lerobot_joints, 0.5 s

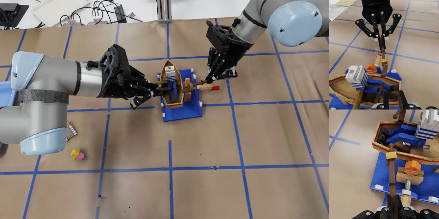R joints 89 -65 87 -97 -65 -113, 580 -145 146, -24 42 -88, 94 33 -10, 8. L joints -91 -98 -121 -31 43 65, 512 33 213, 21 -74 -64, -96 -27 0, 18. Camera 226 -16 698, 41 4 -91, -2 -100 -5
{"right_j1.pos": 88.7, "right_j2.pos": -64.8, "right_j3.pos": 87.4, "right_j4.pos": -97.2, "right_j5.pos": -65.3, "right_j6.pos": -113.1, "right_grip.pos": 9, "left_j1.pos": -91.3, "left_j2.pos": -98.0, "left_j3.pos": -121.5, "left_j4.pos": -31.2, "left_j5.pos": 43.2, "left_j6.pos": 64.9, "left_grip.pos": 21}

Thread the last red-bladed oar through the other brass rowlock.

{"right_j1.pos": 89.2, "right_j2.pos": -64.8, "right_j3.pos": 87.2, "right_j4.pos": -97.2, "right_j5.pos": -65.2, "right_j6.pos": -113.5, "right_grip.pos": 0, "left_j1.pos": -91.3, "left_j2.pos": -98.0, "left_j3.pos": -121.5, "left_j4.pos": -31.2, "left_j5.pos": 43.2, "left_j6.pos": 64.9, "left_grip.pos": 20}
